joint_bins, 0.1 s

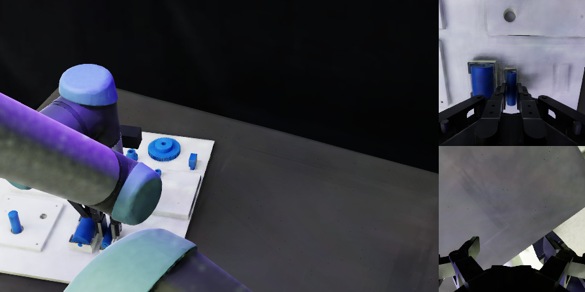R joints -204 -117 116 -89 -90 18, 328 -248 311, -1 1 -100, -67 -75 0, 85. L joints -194 -90 142 -141 -90 -23, 365 296 48, 0 0 -100, 16 -99 0, 13. Camera -317 -148 911, 71 26 -66, 34 -94 0

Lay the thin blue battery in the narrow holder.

128 128 128 128 128 128 255 128 129 129 127 128 128 0
